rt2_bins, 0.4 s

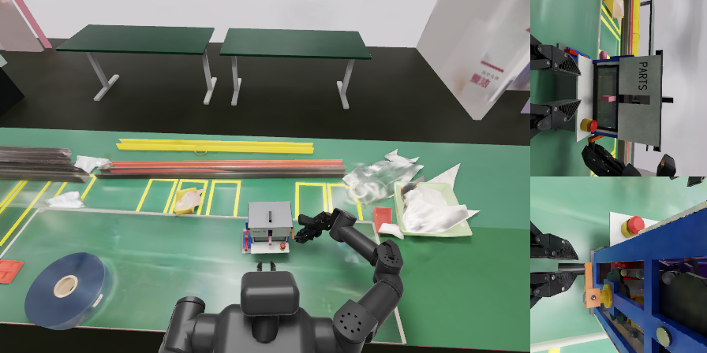R 505 -161 95, -3 49 -87, 100 7 0, 18. L 336 6 159, 97 7 -24, 8 -100 2, 40. Camera -105 0 1324, 64 2 -77, 4 -100 1

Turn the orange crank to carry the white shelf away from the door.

0 139 129 154 128 128 128 234 128 128 128 128 128 128 160
